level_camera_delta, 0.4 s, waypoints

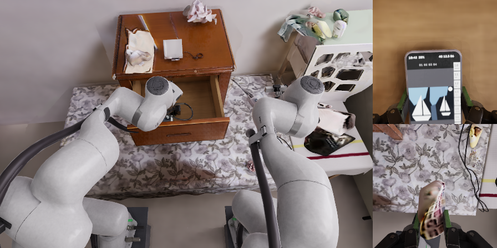R 345 844 465, -2 99 17, 99 0 14, 36. L -107 878 530, -4 96 26, 100 2 6, 77. Camera 1187, -1 87 48, 100 1 0

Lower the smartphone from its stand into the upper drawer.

R500500500500500500465 L493512502502498498460
